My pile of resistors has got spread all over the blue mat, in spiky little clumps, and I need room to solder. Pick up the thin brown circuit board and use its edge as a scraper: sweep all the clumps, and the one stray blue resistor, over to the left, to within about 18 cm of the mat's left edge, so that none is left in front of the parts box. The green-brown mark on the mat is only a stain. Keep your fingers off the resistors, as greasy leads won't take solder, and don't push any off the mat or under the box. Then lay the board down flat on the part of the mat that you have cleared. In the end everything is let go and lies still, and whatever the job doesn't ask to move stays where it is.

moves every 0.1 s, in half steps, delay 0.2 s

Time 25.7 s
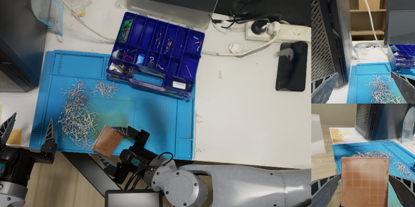C575 R479699277426542552551486585071e600646244 L438677290512525596599500488082e426640152

R494518506
R492520510
R478512517
R468508524
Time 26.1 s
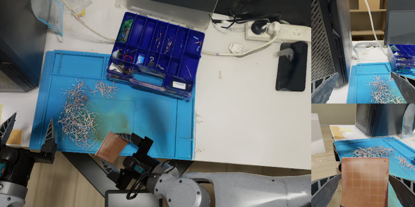C575 R478701276425543551551487585071e600647243 L438677290512525596599500488082e426640152

R455502530
R450502534502498499490
R445500533
R445500530
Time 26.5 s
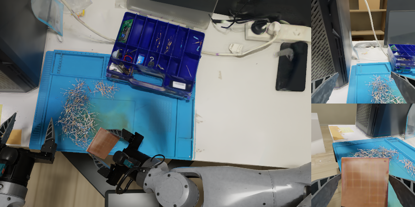C575 R471703280425543550551488585071e594652247 L438677290512525596599500488082e426640152

R443502526
R444504524501498502490
R455502519
R467504515
